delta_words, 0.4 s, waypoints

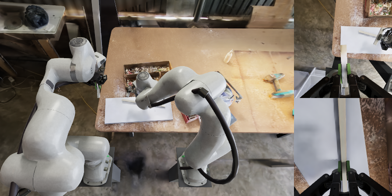R -6 1188 582, 0 100 1, 14 0 99, 13. L -264 884 533, 0 100 0, 99 0 15, 13. Camera 1229, 1 89 46, 100 -2 0

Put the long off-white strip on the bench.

R right 97 up 96 away 65 cw 15 close 12 L right 0 tipaway 0 close 13
